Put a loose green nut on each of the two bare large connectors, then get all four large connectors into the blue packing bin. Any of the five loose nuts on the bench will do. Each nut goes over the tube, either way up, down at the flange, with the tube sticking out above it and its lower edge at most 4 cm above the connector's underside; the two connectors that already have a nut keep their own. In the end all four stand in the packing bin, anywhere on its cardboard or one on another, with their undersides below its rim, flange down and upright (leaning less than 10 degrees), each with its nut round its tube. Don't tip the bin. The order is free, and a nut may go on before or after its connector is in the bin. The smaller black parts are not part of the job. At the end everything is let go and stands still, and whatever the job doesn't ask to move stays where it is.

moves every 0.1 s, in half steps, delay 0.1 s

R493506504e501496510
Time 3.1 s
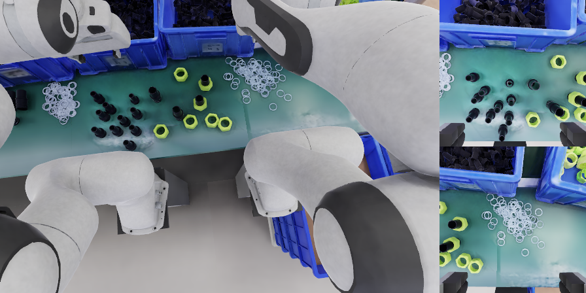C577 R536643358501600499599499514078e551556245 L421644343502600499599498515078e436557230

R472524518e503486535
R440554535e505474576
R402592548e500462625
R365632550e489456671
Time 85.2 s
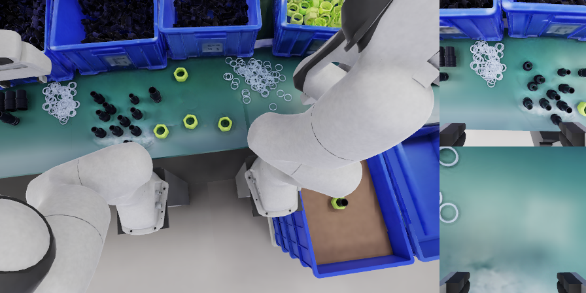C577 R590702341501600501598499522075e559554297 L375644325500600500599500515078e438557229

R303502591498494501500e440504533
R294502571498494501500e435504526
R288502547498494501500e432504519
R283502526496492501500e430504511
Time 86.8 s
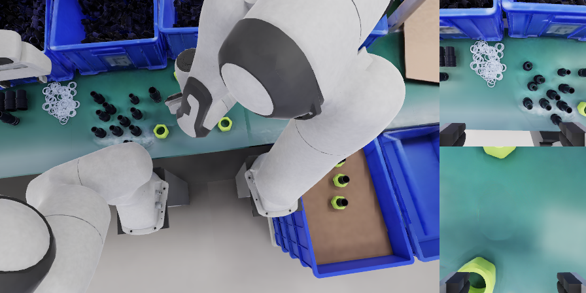C577 R480703331499600501593500536075e524555295 L375644325500600500599500515078e438557229

R453500442e485500480
R469500460e491500486
R483500476e495500491
R491498486
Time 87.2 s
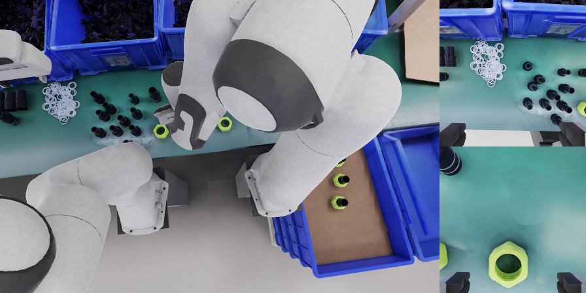C577 R474703324499600501593501537075e522556293 L375644325500600500599500515078e438557229

R495498491
R495498491
R497498491
R497498491
R497498491
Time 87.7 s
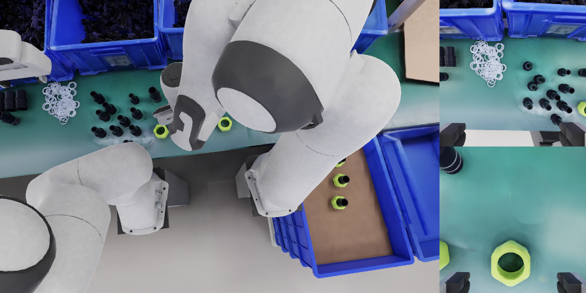C577 R474703324499600501593500536075e521556293 L375644325500600500599500515078e438557229

R496498493
R499498496
hold
hold
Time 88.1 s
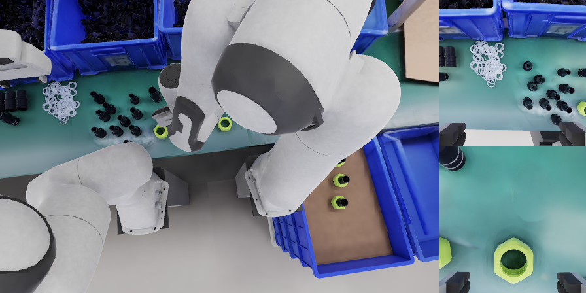C577 R474703323500600500593500536075e521556293 L375644325500600500599500515078e438557229

hold
R501526497
R501554496
R501566497
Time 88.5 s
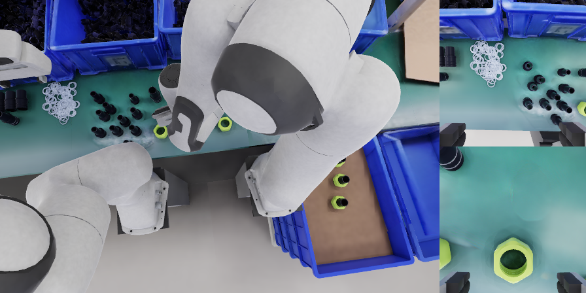C577 R474704323500600500593500536075e520556294 L375644325500600500599500515078e438557229

R498574501
R497560503
R493544504
R493528504503500503488
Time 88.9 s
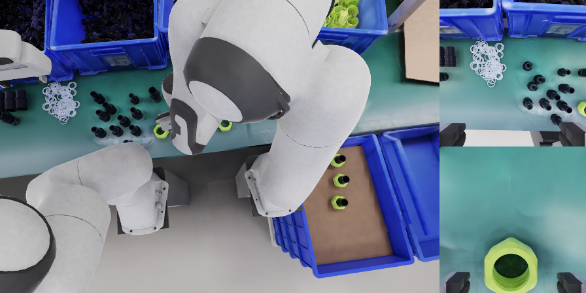C577 R475712322502600499593499536075e513560298 L375644325500600500599500515078e438557229

R493516504503500503488
R494508506
R496506508504502505505
R498506507
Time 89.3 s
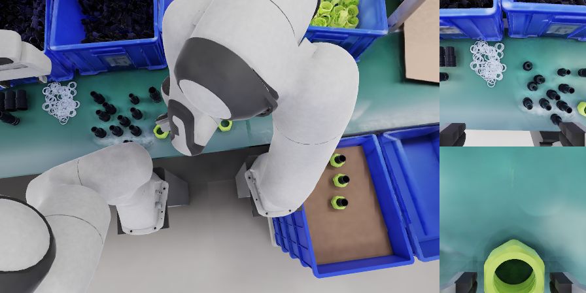C577 R474713322502600499593499536062e510562299 L375644325500600500599500515078e438557229

R498506507
R502506506
R503506503501500502476
R503504501500500500476
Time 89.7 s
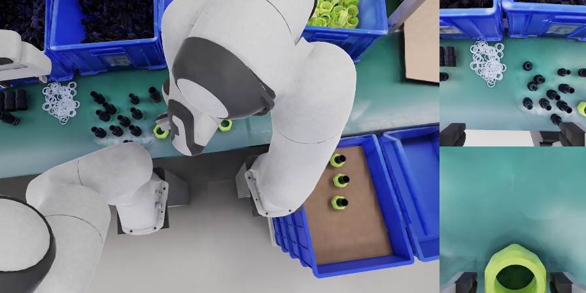C577 R474714323500600500594500535048e510562300 L375644325500600500599500515078e438557229

R502500499500500500491
R500498500500500500492
R500498500500500500492
R500498500500500500492
R499474503
R499450504
R499408504500496500490
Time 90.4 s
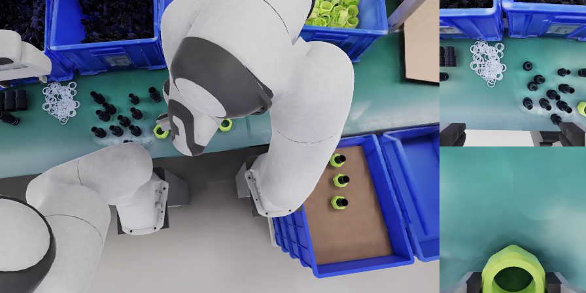C577 R474714323500600500594500535047e510562299 L375644325500600500599500515078e438557229

R503372501499494498490
R487358513499490498490
R474358524500486500490
R459396535500486500490
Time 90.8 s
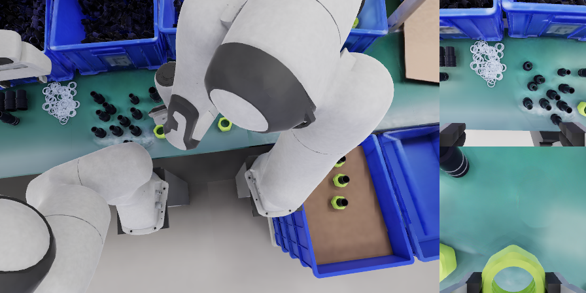C577 R470698325499600500593501537047e521556292 L375644325500600500599500515078e438557229

R446436546499486498490
R444470551499486496490
R437492556496486493490
R430504562496488493490
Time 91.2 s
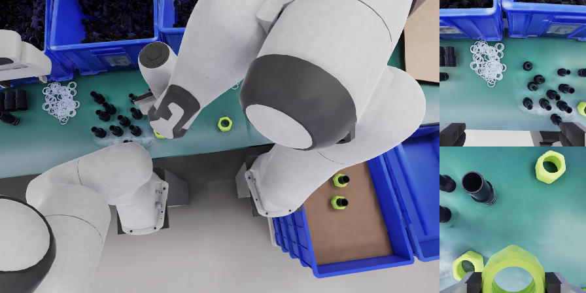C577 R461690331497600502591502541047e526554290 L375644325500600500599500515078e438557229

R430508562496488493490
R430510562496488493490
R437510557496490493490
R444508551496490493490
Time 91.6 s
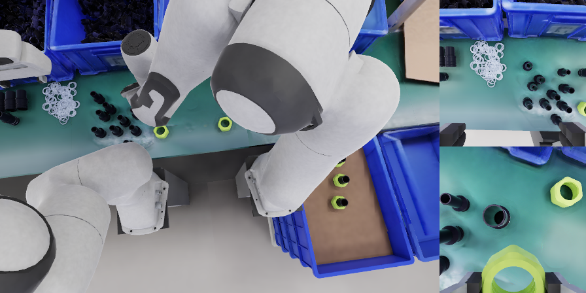C577 R452690338497600502590502544047e520556293 L375644325500600500599500515078e438557229

R454506545496490493490
R464502538496492493490
R473504532496492495490
R480504528496492495490
